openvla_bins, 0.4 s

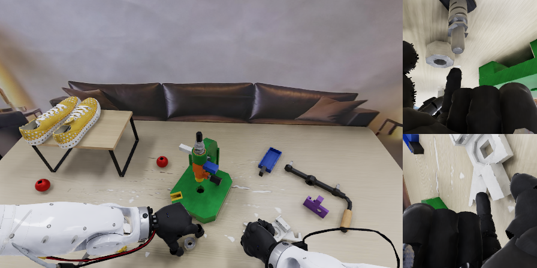R 178 307 626, 37 46 80, 57 57 -59, 32, tips -45 -125 197, -25 -162 197, -42 -128 96, -29 -131 86, -8 -124 83. L -40 311 633, 35 88 33, 73 -48 49, 47, tips -27 122 204, -17 176 191, -28 134 93, -16 135 89, 2 128 78. Camera 686, -1 -73 -69

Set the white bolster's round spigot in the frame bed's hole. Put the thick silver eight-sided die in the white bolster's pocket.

130 132 133 128 128 128 83 128 128 128 128 128 128 128 128 128 128 128 128 128 128 128 130 134 131 128 128 128 119 128 128 128 128 128 128 128 128 128 128 128 128 128 128 128
